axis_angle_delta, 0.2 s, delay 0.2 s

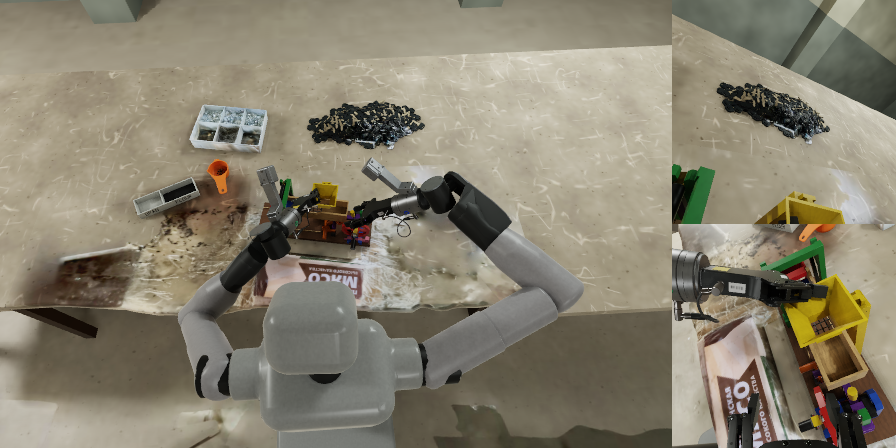R 418 -91 196, 17 74 -65, 85 -45 -29, 63. L 513 20 182, 80 -42 -44, -15 -83 53, 3. Camera -122 -22 1145, 48 -1 -88, -5 -100 -1

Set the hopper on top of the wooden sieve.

right position: 0.0 0.0 0.0; gripper: 6.4
left position: 0.0 0.0 -1.0; rotation: 0.32 0.91 0.27 0.3; gripper: 0.0
